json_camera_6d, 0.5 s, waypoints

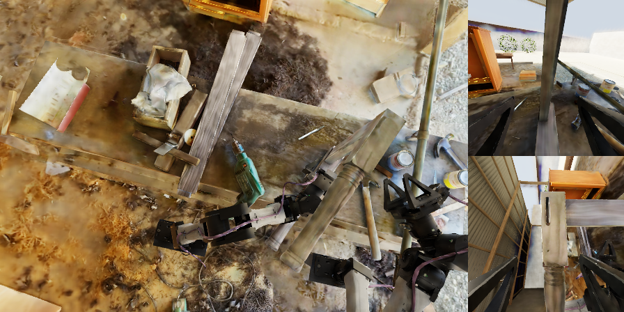R 414 65 693, -40 -89 22, 5 22 98, 88. L 333 39 943, 61 -76 22, 79 57 -23, 89. Camera 1138, 0 -23 -97
{"right": {"position": [0.414, 0.065, 0.693], "rotation": [0.914, -0.403, 0.047, 0.046, 0.217, 0.975], "gripper": 0.088}, "left": {"position": [0.333, 0.039, 0.943], "rotation": [-0.044, -0.315, -0.948, 0.789, 0.572, -0.227], "gripper": 0.089}}

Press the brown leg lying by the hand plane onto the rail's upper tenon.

{"right": {"position": [0.414, 0.065, 0.692], "rotation": [0.914, -0.403, 0.046, 0.046, 0.217, 0.975], "gripper": 0.089}, "left": {"position": [0.331, 0.051, 0.973], "rotation": [0.061, -0.316, -0.947, 0.793, 0.591, -0.147], "gripper": 0.089}}
